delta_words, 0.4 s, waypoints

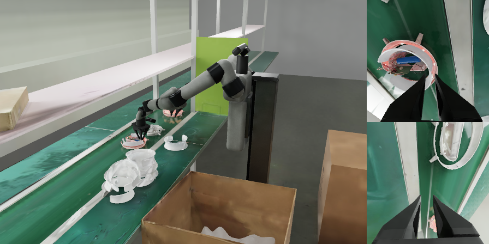R -69 736 2151, -28 95 11, -90 -30 32, 26. L -256 773 1840, -4 99 9, 76 9 -64, 20. Camera 829, 0 34 94, 100 0 0

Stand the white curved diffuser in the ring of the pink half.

R right 0 open 1 L right 29 up 53 near 15 tipnear 1 open 2
